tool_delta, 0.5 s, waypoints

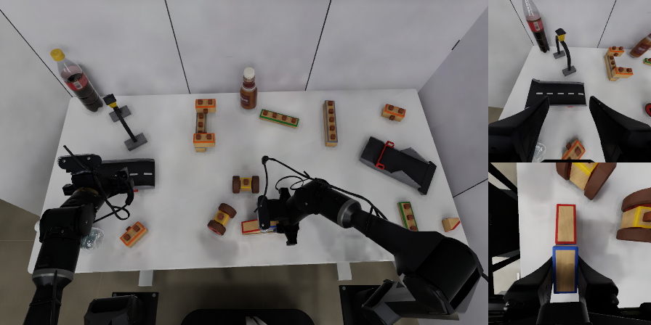R 89 811 204, -26 96 -4, -9 1 100, 31. L -324 671 290, -8 69 72, 99 0 10, 67. Camera 852, 0 90 43, 100 0 0

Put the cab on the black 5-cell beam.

R494496507501498500489 L499500499498501500500
